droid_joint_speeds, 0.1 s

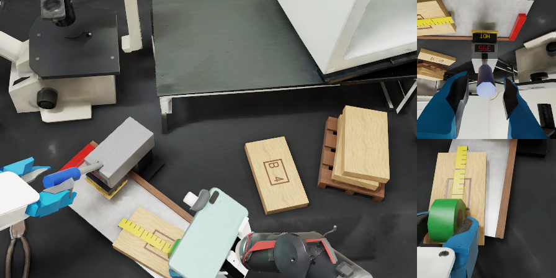R joints 32 75 -38 37 29 84, 250 -39 62, 35 49 -80, 80 -60 -2, 50. L joints 17 75 -67 -42 65 27, 376 166 205, 54 -52 -67, 69 72 0, 40. Camera 3 5 918, 50 -12 -85, -15 -99 6

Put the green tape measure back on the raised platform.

[0.03, 0.04, -0.06, -0.02, 0.03, 0.00, 0.61, 0.00, 0.00, 0.00, 0.00, 0.00, 0.00, 0.67]
